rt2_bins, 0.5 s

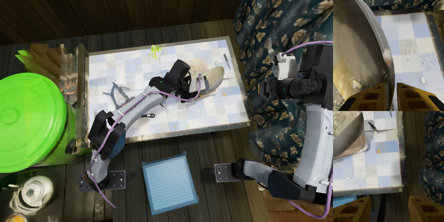R 276 -357 313, 46 0 -89, 0 -100 0, 34. L 345 -150 142, 5 -77 -64, -100 -3 -4, 7. Camera 32 5 876, 31 -1 -95, -6 -100 -1

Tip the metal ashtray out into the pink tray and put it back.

0 128 128 128 128 128 128 160 146 144 138 86 169 123 255
